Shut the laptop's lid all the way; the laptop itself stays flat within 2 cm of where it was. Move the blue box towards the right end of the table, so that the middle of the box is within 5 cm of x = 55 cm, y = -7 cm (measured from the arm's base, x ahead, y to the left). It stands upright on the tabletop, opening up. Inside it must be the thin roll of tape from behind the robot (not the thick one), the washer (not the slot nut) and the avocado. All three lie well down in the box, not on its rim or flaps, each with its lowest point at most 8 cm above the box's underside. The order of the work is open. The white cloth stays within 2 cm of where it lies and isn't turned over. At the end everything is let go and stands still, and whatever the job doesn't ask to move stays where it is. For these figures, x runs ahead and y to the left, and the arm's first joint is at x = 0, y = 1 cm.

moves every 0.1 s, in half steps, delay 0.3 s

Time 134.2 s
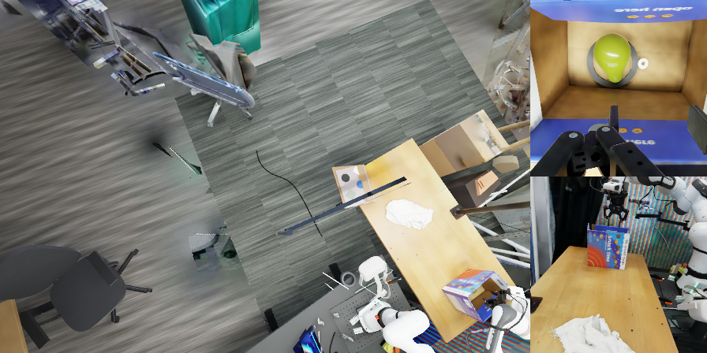C579 R810940159502600502419503442060e730890069

R501462493497494508500
R496478495497494508500
R493484494497494508500
R493486494497496508500
R493486494497496508500
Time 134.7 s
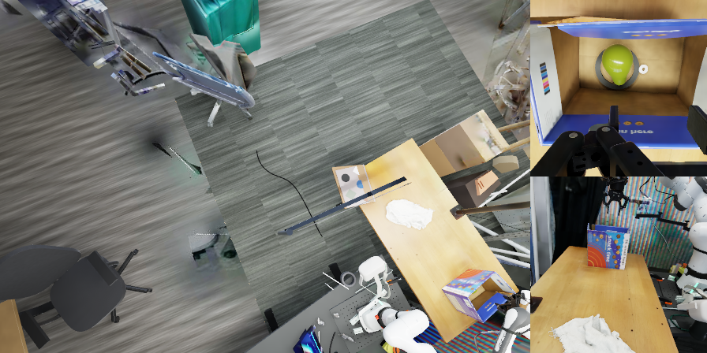C579 R815927156503600501419502442060e730884074

R497486497498496505500
R499490498
R501496497
hold
R499504498
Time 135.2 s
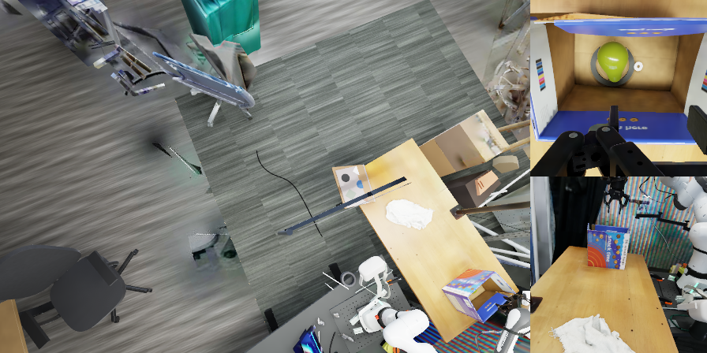C579 R814925156500600500420500440060e730883075

R500504500
hold
hold
hold
hold
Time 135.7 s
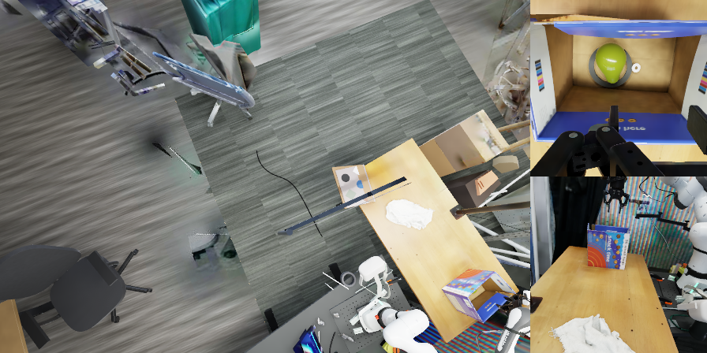C579 R814925155499600499420499440060e730882076

hold
hold
hold
hold
hold
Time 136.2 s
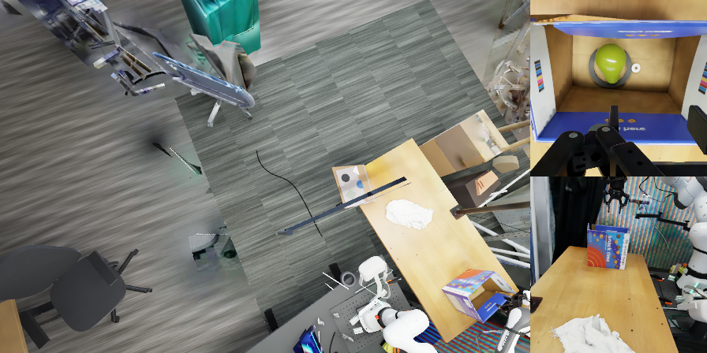C579 R814925155499600499420499440060e730882076

hold
hold
hold
hold
hold
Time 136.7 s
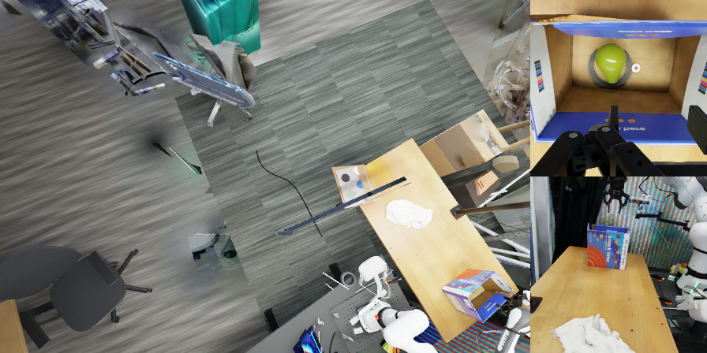C579 R814925155499600499420499440060e730882076

done
